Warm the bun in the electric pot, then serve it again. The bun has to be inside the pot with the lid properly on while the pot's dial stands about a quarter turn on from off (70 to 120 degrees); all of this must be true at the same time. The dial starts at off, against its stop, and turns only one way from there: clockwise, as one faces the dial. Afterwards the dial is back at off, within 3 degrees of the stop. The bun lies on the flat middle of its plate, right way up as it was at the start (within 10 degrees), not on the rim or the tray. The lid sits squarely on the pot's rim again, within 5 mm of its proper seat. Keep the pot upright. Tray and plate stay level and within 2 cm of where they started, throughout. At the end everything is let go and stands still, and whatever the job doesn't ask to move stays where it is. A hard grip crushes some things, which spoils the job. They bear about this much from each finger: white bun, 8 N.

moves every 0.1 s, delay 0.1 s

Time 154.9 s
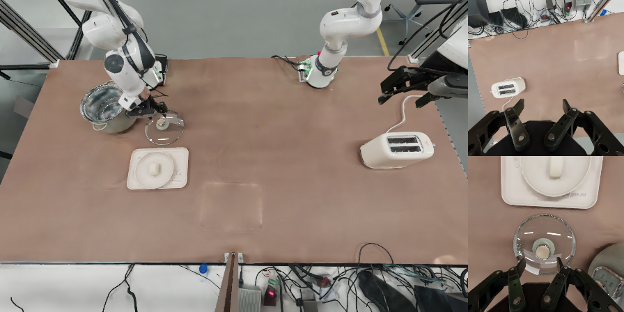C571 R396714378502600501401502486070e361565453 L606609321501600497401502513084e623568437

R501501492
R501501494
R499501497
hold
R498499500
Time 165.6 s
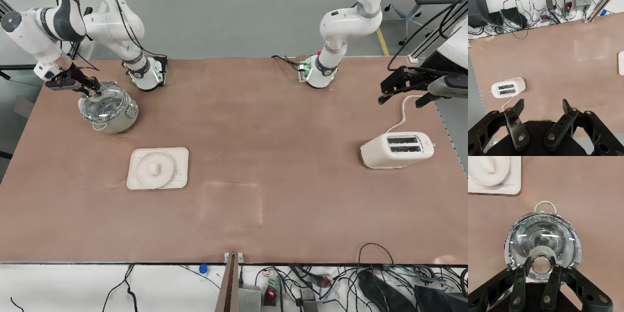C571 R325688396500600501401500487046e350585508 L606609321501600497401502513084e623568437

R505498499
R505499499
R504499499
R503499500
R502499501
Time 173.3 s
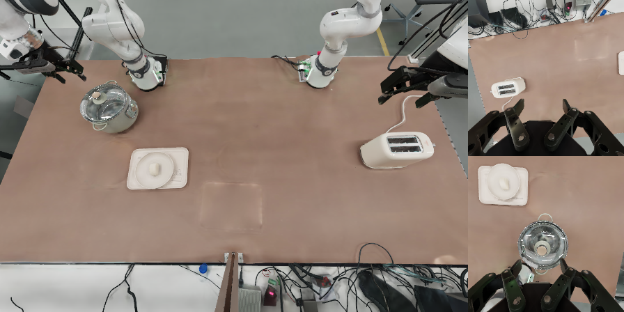C571 R324662392500600500401500487084e346588511 L606609321501600497401502513084e623568437

hold
hold
hold
hold
hold
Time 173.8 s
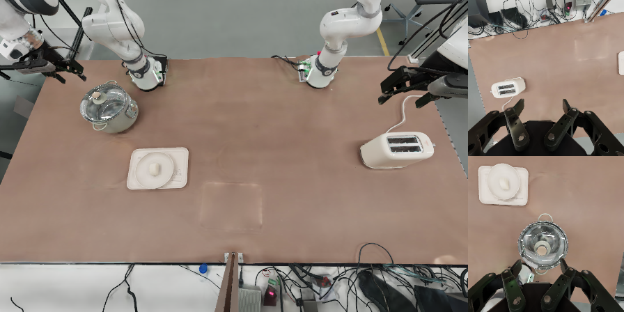C571 R324662392500600500401500487084e346588511 L606609321501600497401502513084e623568437

hold
hold
hold
hold
hold
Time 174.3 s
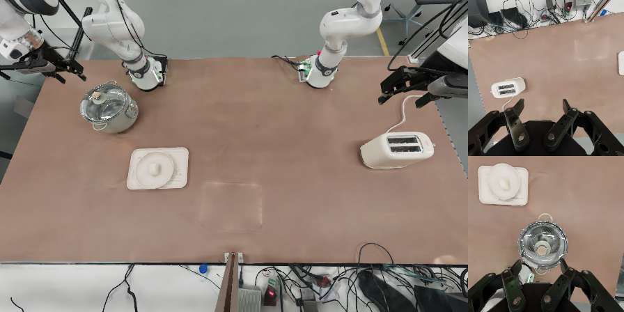C571 R324662392500600500401500487084e346588511 L606609321501600497401502513084e623568437

done
